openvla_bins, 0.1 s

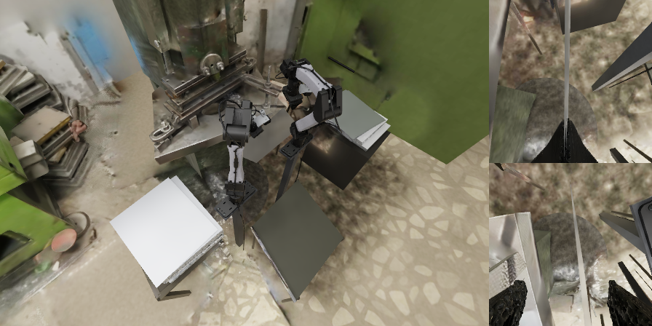R 246 -316 1237, 10 41 91, 33 85 -41, 64. L 84 -172 1286, 49 16 86, 50 76 -42, 1. Camera 1358, 0 -53 -85

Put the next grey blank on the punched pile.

122 131 127 125 123 128 175 128 128 128 128 128 128 0
